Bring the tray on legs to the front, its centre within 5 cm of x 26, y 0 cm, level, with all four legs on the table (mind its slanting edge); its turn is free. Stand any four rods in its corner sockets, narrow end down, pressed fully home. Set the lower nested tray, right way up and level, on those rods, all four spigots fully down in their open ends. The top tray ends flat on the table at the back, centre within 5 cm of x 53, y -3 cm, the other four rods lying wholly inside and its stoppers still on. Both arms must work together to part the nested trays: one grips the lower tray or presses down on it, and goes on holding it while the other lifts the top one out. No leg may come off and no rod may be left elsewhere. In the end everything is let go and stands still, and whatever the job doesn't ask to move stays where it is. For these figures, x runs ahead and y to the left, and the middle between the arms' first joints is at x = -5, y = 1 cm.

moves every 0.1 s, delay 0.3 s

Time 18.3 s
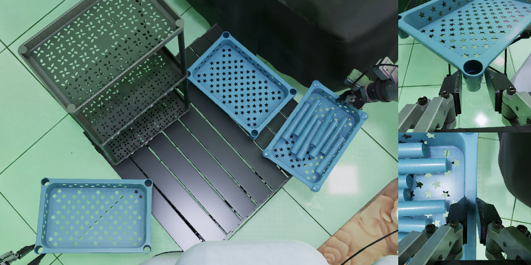C576 R603832357464592516560510580012e635716268 L406795251555564554571498430024e405685160

R502503498 L493494501e504505497
R501502498 L495496499e506508496
R501502498 L495496502
R501502498 L495496501499500500490
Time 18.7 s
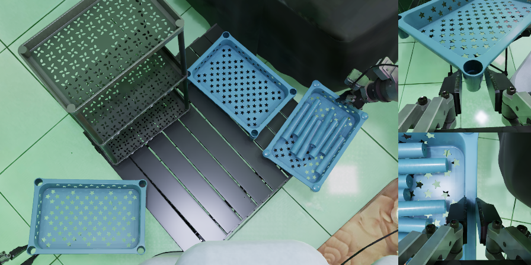C576 R603832357464592516560510580012e635716268 L403793251555565553571498430024e407686159

R501502498 L495497501
R501502498 L496496500e505506497
R501502498 L498498499e507509495
R501502498 L499498502
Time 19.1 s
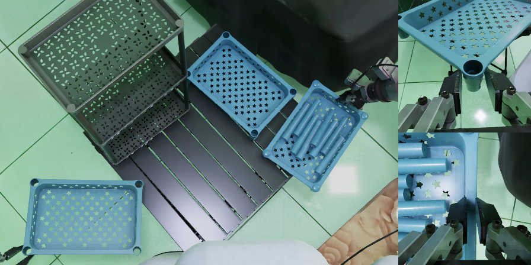C576 R603832357464592516560510580012e635716268 L400792251554565553571498430024e408688158

R501502499
R501502499
R501502499
R501502499
